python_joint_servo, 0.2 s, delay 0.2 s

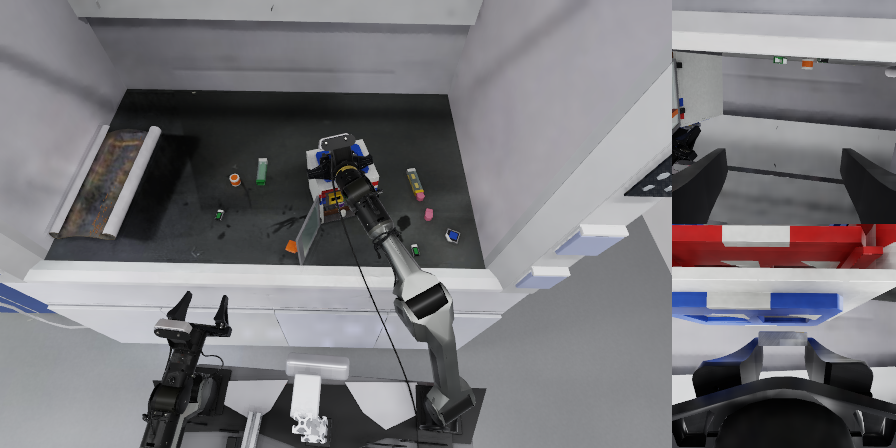R joints 33 123 -126 -17 38 20, 546 1 214, 84 30 -46, -34 94 -1, 38. L joints -4 0 3 -1 8 -3, 187 282 90, 99 -8 -7, 7 100 -7, 86. Camera -86 -37 940, 51 2 -86, 6 -100 1
right.servo_j([0.579, 2.142, -2.201, -0.301, 0.664, 0.344])
right.gripper.move(0.038)
left.servo_j([-0.062, -0.006, 0.047, -0.015, 0.135, -0.055])
left.gripper.move(0.086)

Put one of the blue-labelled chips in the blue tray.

right.servo_j([0.580, 2.124, -2.114, -0.327, 0.590, 0.392])
right.gripper.move(0.000)
